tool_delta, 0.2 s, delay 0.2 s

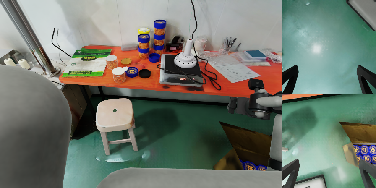R 420 483 372, 17 81 55, 96 -1 -29, 89. L -392 483 228, 0 100 0, 62 0 -79, 89. Base. Camera 644, -1 72 70, 100 2 0

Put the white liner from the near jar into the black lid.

R500500500 L500500500500500500499 B517488500
